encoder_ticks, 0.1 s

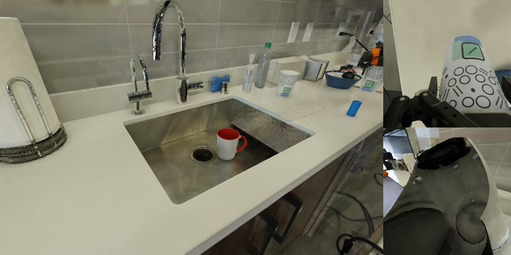R joints -29 16 -26 -128 -43 171 66, 395 -518 126, 12 -53 -84, 97 23 0, 78. Camera 96 600 336, 73 -44 -52, -50 -86 2
1722,2231,1756,591,1561,3989,2804,78

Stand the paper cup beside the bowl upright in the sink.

1758,2160,1754,514,1486,4018,2799,78
